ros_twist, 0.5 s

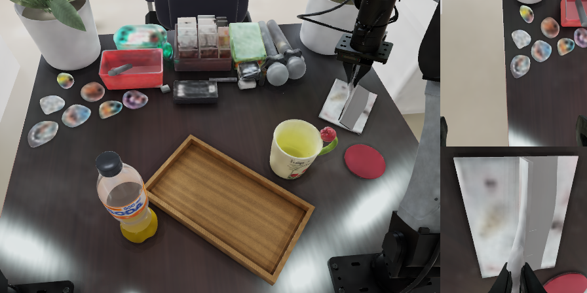R 400 -360 75, -14 -9 -99, -57 -81 15, 9. L 272 357 311, 46 0 -89, 2 -100 1, 98. Camera -82 8 562, 55 -9 -83, -9 -99 4

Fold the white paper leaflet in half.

right_twist: {linear: {x: 0.012, y: 0.016, z: -0.027}, angular: {x: -0.02, y: 0.01, z: 0.01}}
right_gripper: {position: 0.000}
left_twist: {linear: {x: 0.000, y: 0.000, z: 0.000}, angular: {x: 0.00, y: 0.00, z: 0.00}}
left_gripper: {position: 0.098}
